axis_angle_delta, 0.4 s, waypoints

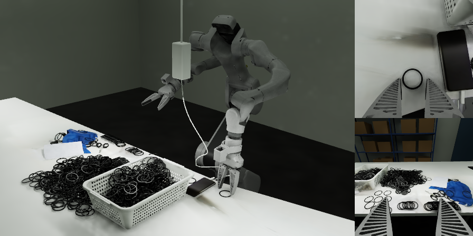R 335 -260 217, 92 0 -38, -1 -100 -2, 119. L 527 400 23, 13 -2 -99, -14 -99 0, 63. Camera 1743 1194 879, -70 -62 -34, -66 75 0

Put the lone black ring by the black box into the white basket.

left position: 1.1 0.1 0.6; rotation: -0.17 -0.94 0.30 1.3; gripper: 6.3
